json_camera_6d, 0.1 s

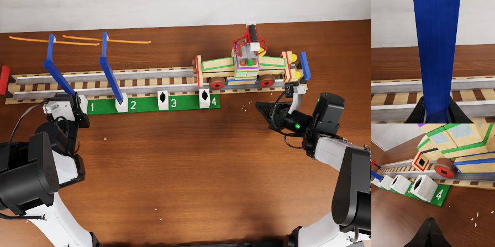R 211 -51 877, -75 -42 51, 63 -20 76, 0. L -330 -78 904, -3 -87 49, 100 -3 1, 17. Camera 899, 0 -37 -93
{"right": {"position": [0.211, -0.051, 0.877], "rotation": [0.215, -0.887, -0.409, 0.625, -0.197, 0.755], "gripper": 0.000}, "left": {"position": [-0.330, -0.078, 0.904], "rotation": [-0.007, -0.495, -0.869, 1.000, -0.028, 0.008], "gripper": 0.017}}

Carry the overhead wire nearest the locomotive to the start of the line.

{"right": {"position": [0.211, -0.051, 0.877], "rotation": [0.214, -0.887, -0.409, 0.626, -0.196, 0.755], "gripper": 0.000}, "left": {"position": [-0.327, -0.060, 0.927], "rotation": [-0.020, -0.558, -0.829, 1.000, -0.031, -0.003], "gripper": 0.000}}
